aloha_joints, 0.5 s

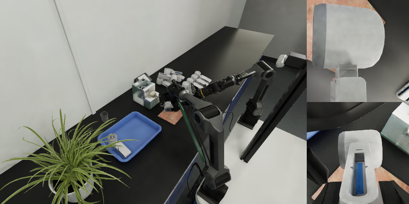R joints 44 97 -63 -49 19 41, 363 -9 171, 72 33 -60, 59 -76 29, 20. L joints -26 117 -99 -24 56 -62, 412 8 147, 23 -46 -86, 65 -58 49, 96. Camera 0 741 842, 48 -60 -64, -78 -62 0
[-0.458, 2.046, -1.734, -0.413, 0.978, -1.086, 0.99, 0.774, 1.698, -1.105, -0.860, 0.324, 0.710, 0.21]

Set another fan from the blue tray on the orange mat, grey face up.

[-0.461, 2.043, -1.708, -0.392, 0.963, -1.087, 1.00, 0.743, 1.678, -1.076, -0.864, 0.276, 1.811, 0.00]
